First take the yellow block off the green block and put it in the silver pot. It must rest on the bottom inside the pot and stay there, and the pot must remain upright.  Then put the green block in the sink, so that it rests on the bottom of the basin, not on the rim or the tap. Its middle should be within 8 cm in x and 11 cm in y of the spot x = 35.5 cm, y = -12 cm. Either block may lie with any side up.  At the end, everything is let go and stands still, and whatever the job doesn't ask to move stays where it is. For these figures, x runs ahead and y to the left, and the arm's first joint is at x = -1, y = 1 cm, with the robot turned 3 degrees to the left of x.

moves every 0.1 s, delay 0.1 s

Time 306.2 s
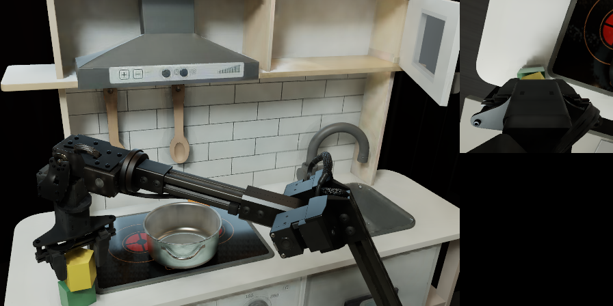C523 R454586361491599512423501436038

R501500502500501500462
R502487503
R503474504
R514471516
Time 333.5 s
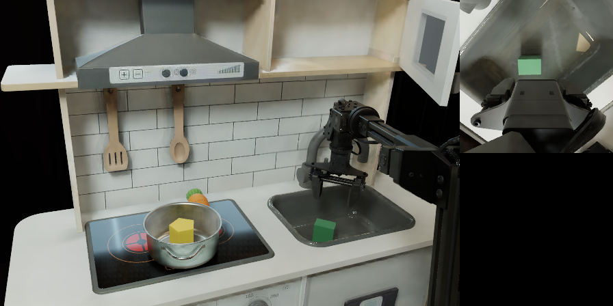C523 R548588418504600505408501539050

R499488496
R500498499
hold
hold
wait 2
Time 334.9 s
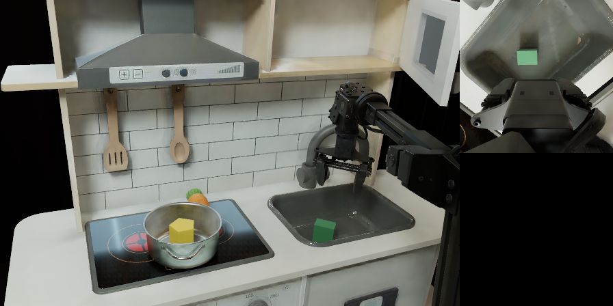C523 R549582416503600507408500539050

done
